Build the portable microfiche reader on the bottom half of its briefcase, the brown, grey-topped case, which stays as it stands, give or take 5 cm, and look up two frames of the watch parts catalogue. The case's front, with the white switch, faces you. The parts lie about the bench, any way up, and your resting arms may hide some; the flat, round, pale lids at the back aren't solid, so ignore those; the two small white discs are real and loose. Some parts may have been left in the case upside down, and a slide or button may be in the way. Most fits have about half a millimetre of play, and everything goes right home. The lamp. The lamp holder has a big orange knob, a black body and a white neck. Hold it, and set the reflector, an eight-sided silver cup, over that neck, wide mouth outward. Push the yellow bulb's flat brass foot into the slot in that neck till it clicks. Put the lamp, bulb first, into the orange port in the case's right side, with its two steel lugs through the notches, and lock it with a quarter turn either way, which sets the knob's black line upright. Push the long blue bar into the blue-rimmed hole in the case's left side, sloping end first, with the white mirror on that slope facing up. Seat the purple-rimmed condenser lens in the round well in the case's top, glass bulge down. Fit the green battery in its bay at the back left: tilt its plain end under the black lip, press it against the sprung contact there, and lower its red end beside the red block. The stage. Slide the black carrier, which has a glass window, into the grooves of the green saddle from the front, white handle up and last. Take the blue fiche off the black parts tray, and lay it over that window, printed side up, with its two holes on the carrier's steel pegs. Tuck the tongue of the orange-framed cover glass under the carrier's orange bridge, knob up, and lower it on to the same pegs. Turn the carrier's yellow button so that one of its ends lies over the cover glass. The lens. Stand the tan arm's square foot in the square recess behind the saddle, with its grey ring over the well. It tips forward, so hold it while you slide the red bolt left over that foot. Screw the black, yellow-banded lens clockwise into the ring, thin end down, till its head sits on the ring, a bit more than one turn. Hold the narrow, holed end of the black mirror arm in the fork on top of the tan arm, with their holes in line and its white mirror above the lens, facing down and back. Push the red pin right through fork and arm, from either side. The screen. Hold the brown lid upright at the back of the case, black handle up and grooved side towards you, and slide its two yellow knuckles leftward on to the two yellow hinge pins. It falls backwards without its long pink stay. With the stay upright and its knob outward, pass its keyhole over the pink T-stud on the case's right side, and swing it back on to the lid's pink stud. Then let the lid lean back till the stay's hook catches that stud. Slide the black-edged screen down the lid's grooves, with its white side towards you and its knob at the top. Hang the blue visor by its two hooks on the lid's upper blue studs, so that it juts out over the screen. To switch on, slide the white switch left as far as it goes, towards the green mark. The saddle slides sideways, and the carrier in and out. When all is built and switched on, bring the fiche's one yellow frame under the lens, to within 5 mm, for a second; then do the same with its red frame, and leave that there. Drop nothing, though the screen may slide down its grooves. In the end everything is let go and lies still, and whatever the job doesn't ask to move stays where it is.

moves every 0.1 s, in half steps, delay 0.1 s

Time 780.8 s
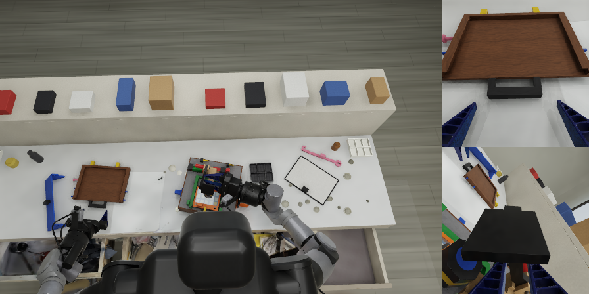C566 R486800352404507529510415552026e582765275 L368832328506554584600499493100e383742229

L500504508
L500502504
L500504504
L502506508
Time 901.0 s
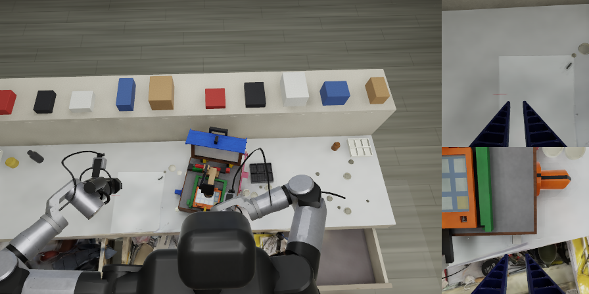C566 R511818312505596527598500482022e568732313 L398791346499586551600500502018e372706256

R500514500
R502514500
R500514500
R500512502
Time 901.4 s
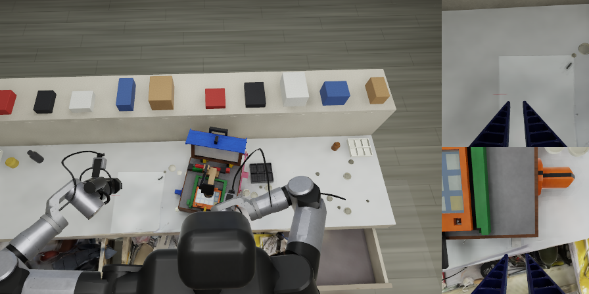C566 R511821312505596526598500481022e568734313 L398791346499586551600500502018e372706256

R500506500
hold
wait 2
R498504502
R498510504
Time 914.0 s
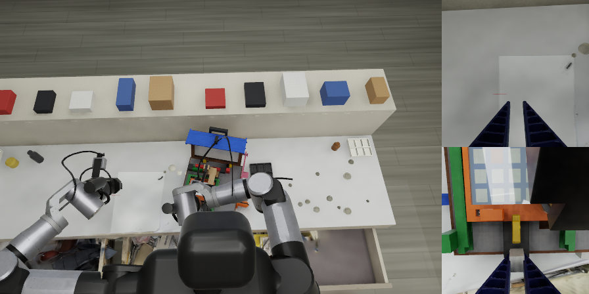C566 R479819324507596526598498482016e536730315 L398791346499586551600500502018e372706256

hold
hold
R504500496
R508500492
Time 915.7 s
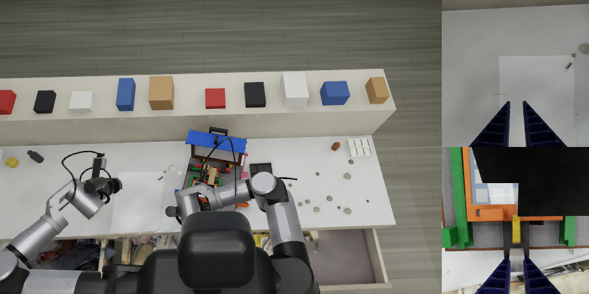C566 R482818323506596526598498482016e539730316 L398791346499586551600500502018e372706256

R509500488
R507500488
R507500486
R507500486
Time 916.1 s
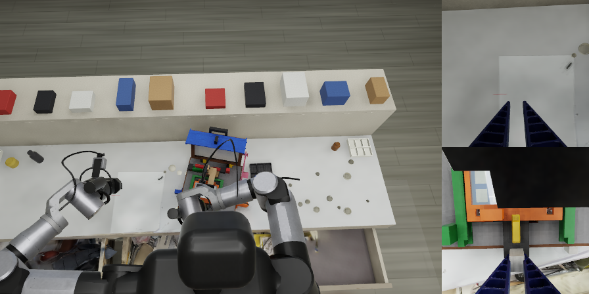C566 R484818321507596526598498482016e541730316 L398791346499586551600500502018e372706256

R507502486
R507502484
R507500486
R511502491
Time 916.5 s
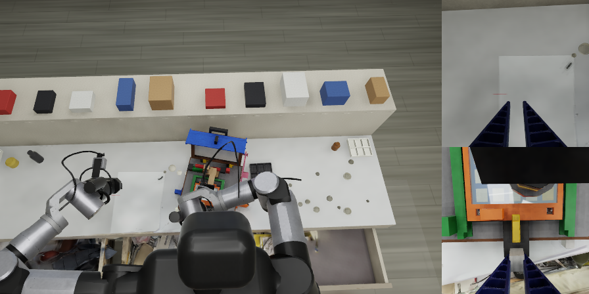C566 R485818319506596526598499482016e542730316 L398791346499586551600500502018e372706256

R513502489
R511502489
R511502489
R511502489
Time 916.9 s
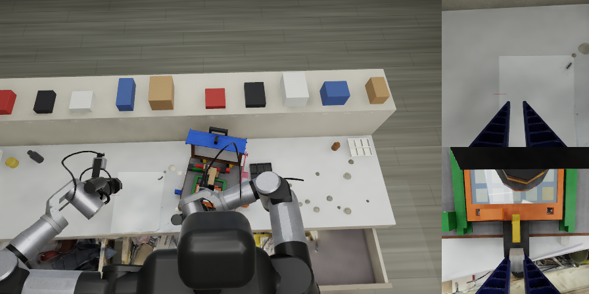C566 R486818317506596526598499482016e543730316 L398791346499586551600500502018e372706256

R511502491
R509502488
R511502489
R511502489
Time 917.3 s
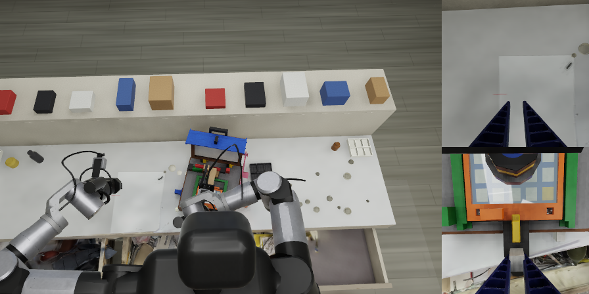C566 R488818315506596526598499482016e544730316 L398791346499586551600500502018e372706256

R511502489
R511502489
R511502489
R511502489
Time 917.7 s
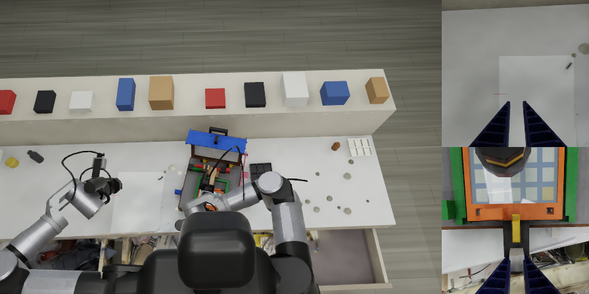C566 R489818314506596526598499482016e545730316 L398791346499586551600500502018e372706256

R511502487
R511502489
R511502489
R511502489
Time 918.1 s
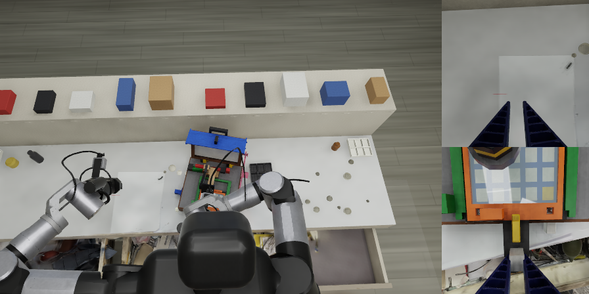C566 R491818312506596526598499482016e546731316 L398791346499586551600500502018e372706256

R511504489
R506504494
R504502496
R504502496
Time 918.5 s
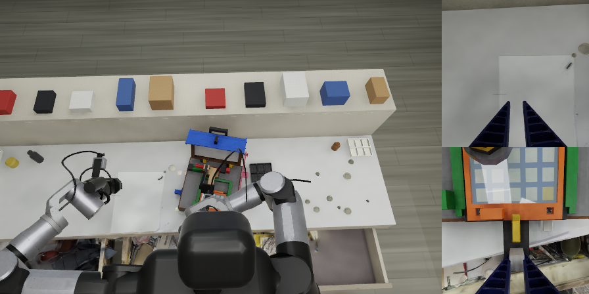C566 R492818311506596526598499482016e547731316 L398791346499586551600500502018e372706256

R504502496
R504502496
R504502496
R504502496
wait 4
R500502498500502500514
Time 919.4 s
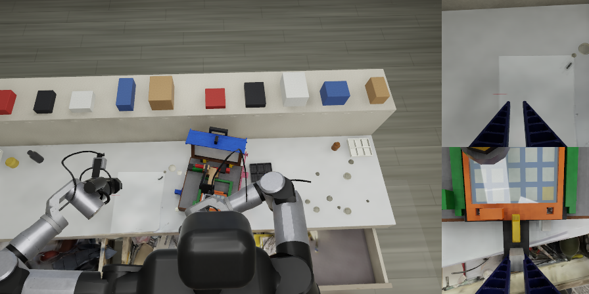C566 R492818311506596526598498482016e547731316 L398791346499586551600500502018e372706256

R500502498500502500514
R498498504502500500509
R496498504
R496498504
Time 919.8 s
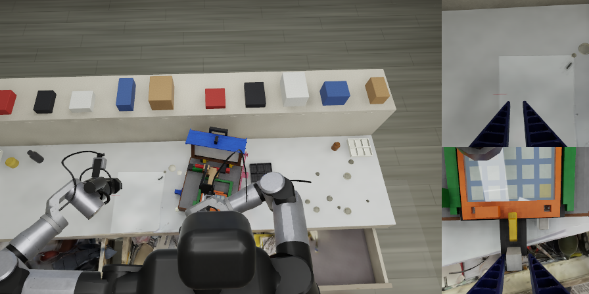C566 R493819310507596526598498481029e547731316 L398791346499586551600500502018e372706256

R498498504
hold
R498476500
R498454498
R514440503501500510500
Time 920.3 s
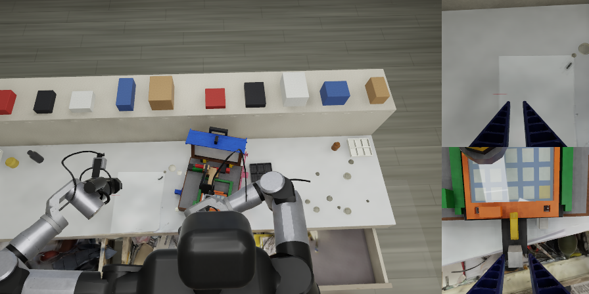C566 R493816310507596526598498481029e548730317 L398791346499586551600500502018e372706256

R532440508503500516500
R549458515505498522500
R555474519506498528500
R551488511503500522500
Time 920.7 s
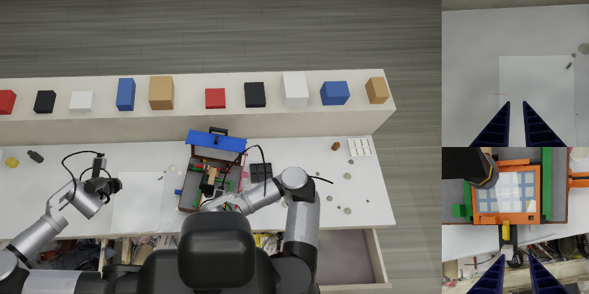C566 R500805313494595530598512481029e564723317 L398791346499586551600500502018e372706256

R550490507503500522500
R557486515505500526500
R553492511503500520500
R551490511503502520500e600478423
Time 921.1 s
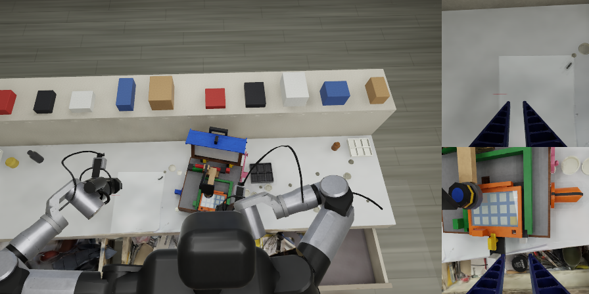C566 R511803317477591533594530482029e590718307 L398791346499586551600500502018e372706256

R557486515505500526500
R551490515503502520500
R551490515503502520500
R557486521505500526500
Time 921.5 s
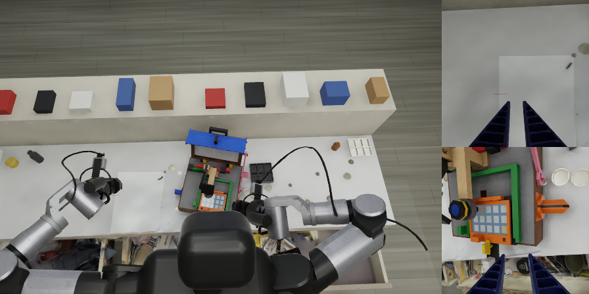C566 R520800320465587536589543483029e606712292 L398791346499586551600500502018e372706256

R559494519503504518500
R555492517503504520500
R561486519505502526500
R561494521505504518500
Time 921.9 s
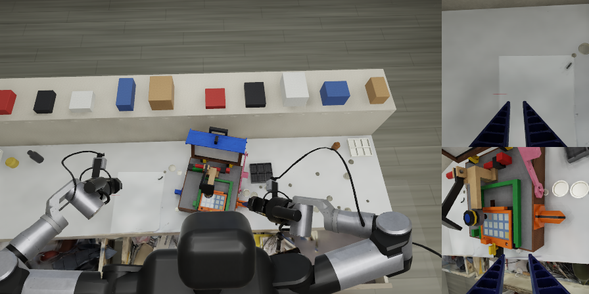C566 R531796324447576539578561486029e615701277 L398791346499586551600500502018e372706256

R557492523505504520500
R559486523505502526500
R567494516503502522500
R578498506499500524500
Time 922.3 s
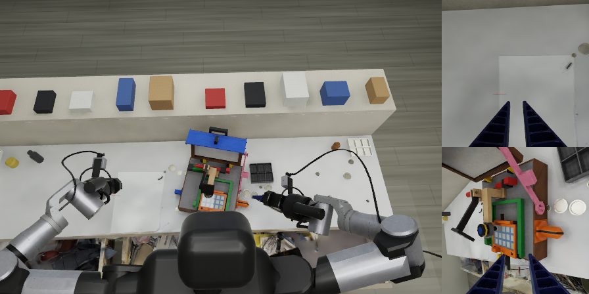C566 R540793330437564544567574488029e615695273 L398791346499586551600500502018e372706256

R569494516503500522500
R557492519505502518500
R534500510501502510500
R526500509502502508500
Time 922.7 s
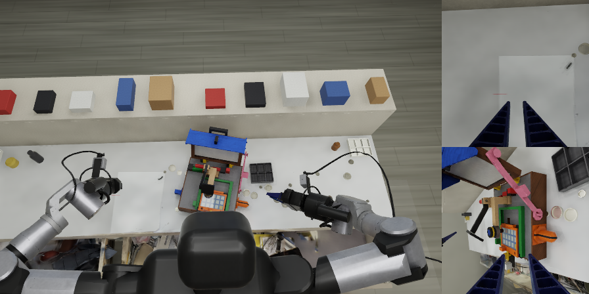C566 R552791333428553545555583490029e616696272 L398791346499586551600500502018e372706256

R524494509501500510500e504520494
R530498510502500508500e506522492
R524496509504502508500
R518498505502502508500
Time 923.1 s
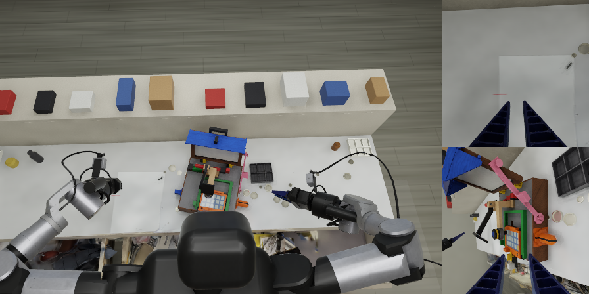C566 R556790334424547545549587491029e616699272 L398791346499586551600500502018e372706256

R514498505500500506500
R514498505500500504500
R514498505502500504500
R514500503502500506500e504518494
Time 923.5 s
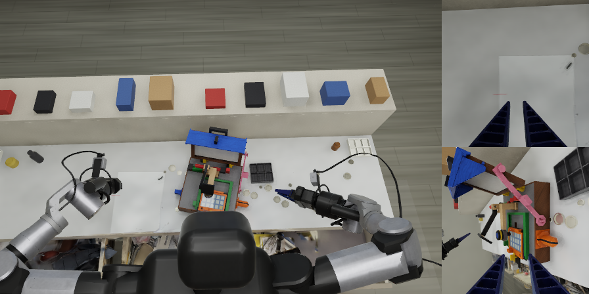C566 R559789336422544546545589492029e616701272 L398791346499586551600500502018e372706256

R512502503e504516492
R506500502
hold
hold
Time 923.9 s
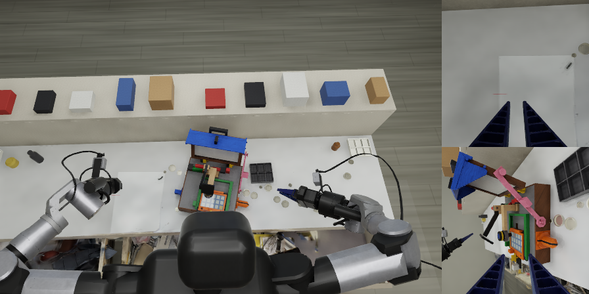C566 R561789336422542546543590492029e617703272 L398791346499586551600500502018e372706256

hold
hold
hold
hold
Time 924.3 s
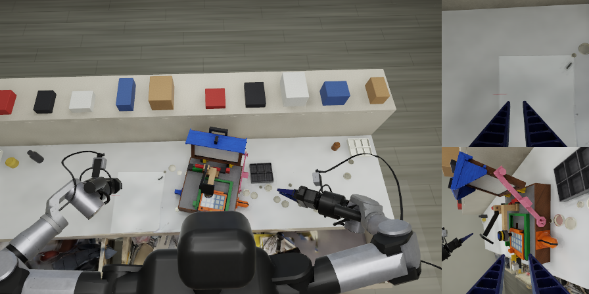C566 R561789336422542546543590492029e617703272 L398791346499586551600500502018e372706256

hold
hold
hold
hold
